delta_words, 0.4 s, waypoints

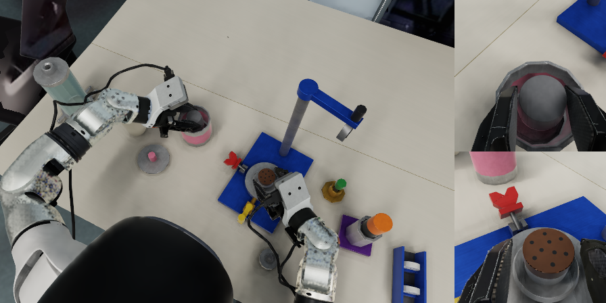R 82 644 224, -46 34 82, 87 0 49, 49. L -70 620 350, 79 58 19, 25 -1 -97, 35. Camera 697, 0 92 40, 100 0 0

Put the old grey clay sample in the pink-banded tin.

R right 0 tipaway 0 close 6 L right 0 open 13
